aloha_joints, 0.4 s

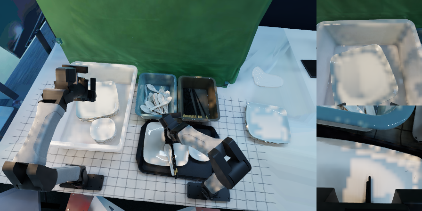R joints 41 92 50 -28 12 29, 234 -116 26, 39 6 -92, 18 -98 1, 27. L joints -1 75 78 -47 0 1, 337 298 252, 71 0 -70, -2 -100 -1, 73. Camera -112 -47 966, 51 2 -86, 7 -100 3
[-0.013, 1.310, 1.365, -0.828, -0.007, 0.011, 0.99, 0.724, 1.603, 0.865, -0.482, 0.212, 0.502, 0.37]

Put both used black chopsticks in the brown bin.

[-0.013, 1.310, 1.365, -0.828, -0.007, 0.011, 0.99, 0.723, 1.614, 0.859, -0.449, 0.217, 0.498, 0.19]
